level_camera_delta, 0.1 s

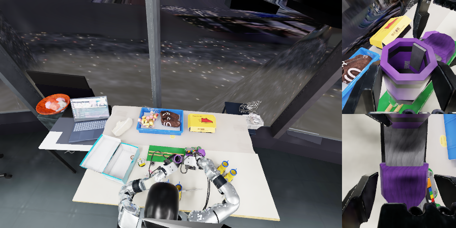R 136 896 432, -50 72 48, 15 -48 87, 69. L 67 856 415, 68 15 72, 57 51 -64, 50. Camera 1019, 3 74 67, 100 -3 0

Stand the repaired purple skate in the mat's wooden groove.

R505494493499500500501 L500498500500500499460
